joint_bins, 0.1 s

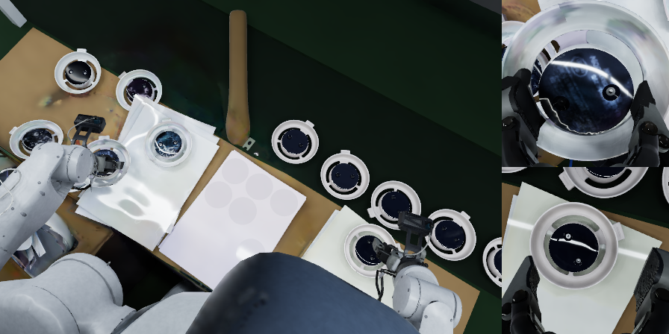R joints -79 -61 74 -114 -64 11 74, 426 -213 139, 50 14 -85, 26 -97 -1, 98. L joints 133 -44 -124 -110 33 17 -58, 212 567 115, 25 21 -95, 44 -89 -9, 88. Camera 163 51 1064, 26 16 -95, 53 -85 0

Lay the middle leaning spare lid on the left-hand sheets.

130 128 126 129 128 130 130 205 129 125 129 124 129 130 130 105
